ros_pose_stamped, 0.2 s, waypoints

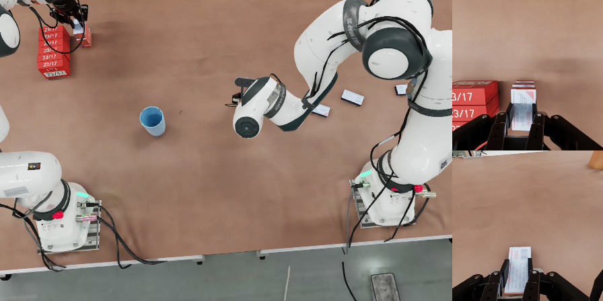R 351 -129 27, 69 -16 -71, -22 -98 0, 32. L 666 506 86, 0 0 -100, 4 -100 0, 32. Camera -277 4 1184, 34 -2 -94, -8 -100 -1
right_pose: {position: {x: 0.3512, y: -0.1286, z: 0.0266}, orientation: {x: 0.919, y: -0.100, z: 0.380, w: 0.044}}
right_gripper: {position: 0.0320}
left_pose: {position: {x: 0.6659, y: 0.5058, z: 0.0860}, orientation: {x: 1.000, y: 0.021, z: -0.002, w: 0.001}}
left_gripper: {position: 0.0320}

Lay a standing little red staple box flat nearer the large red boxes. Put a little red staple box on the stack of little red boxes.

right_pose: {position: {x: 0.3501, y: -0.1304, z: 0.0306}, orientation: {x: 0.919, y: -0.099, z: 0.380, w: 0.043}}
right_gripper: {position: 0.0004}
left_pose: {position: {x: 0.6659, y: 0.5062, z: 0.0860}, orientation: {x: 1.000, y: 0.022, z: -0.002, w: 0.002}}
left_gripper: {position: 0.0002}
